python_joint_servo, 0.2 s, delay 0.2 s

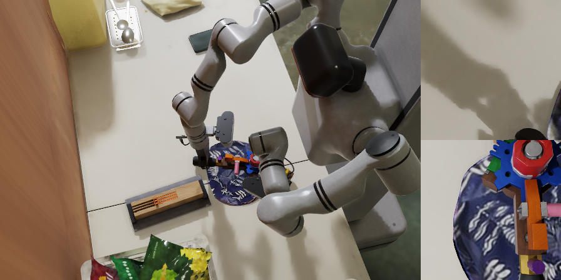R joints -79 -107 -33 -44 -9 -49 41, 321 -61 32, -13 3 -99, 28 96 0, 29. L joints -61 -106 153 96 110 78 41, 125 63 34, -23 1 -97, 69 -70 -17, 32. Camera 436 542 1385, -9 -44 -89, -98 21 0
right.servo_j([-1.374, -1.864, -0.568, -0.763, -0.162, -0.861, 0.717])
right.gripper.move(0.029)
left.servo_j([-1.067, -1.847, 2.674, 1.672, 1.922, 1.370, 0.724])
left.gripper.move(0.032)

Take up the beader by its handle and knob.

right.servo_j([-1.386, -1.898, -0.565, -0.723, -0.170, -0.870, 0.705])
right.gripper.move(0.000)
left.servo_j([-1.054, -1.876, 2.694, 1.651, 1.942, 1.357, 0.710])
left.gripper.move(0.000)
